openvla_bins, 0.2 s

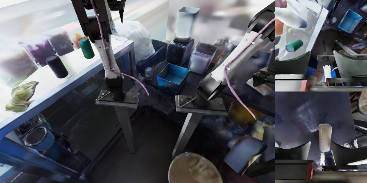R 689 -49 717, 23 83 52, -93 35 -14, 78. L -124 -372 671, 13 26 96, 98 8 -16, 87. Camera 818, -7 -67 -74

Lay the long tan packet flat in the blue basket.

128 130 129 127 128 128 230 128 128 128 128 128 128 255
